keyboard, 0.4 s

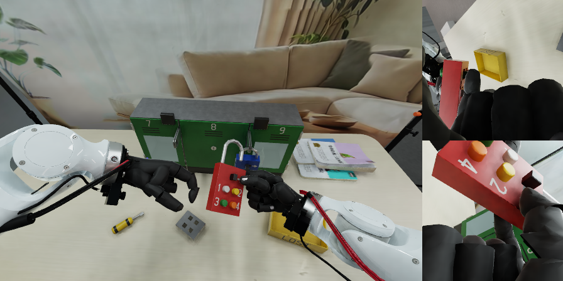R 57 360 239, -77 -60 21, 47 -76 -46, 22, tips -4 -137 189, -3 -165 188, -20 -127 109, -5 -129 101, 11 -124 92. L -60 349 173, 73 25 -63, 30 71 63, 45, tips -33 107 192, -32 161 188, -34 122 110, -15 126 104, -3 128 97. Camera 613, -1 70 71, 100 1 0

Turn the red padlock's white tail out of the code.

R> d3 f10 w5 k4 e2 l7 x22 L> d3 r2 i11 e8 j9 z20 thumb -8 -10 1 index -6 6 3
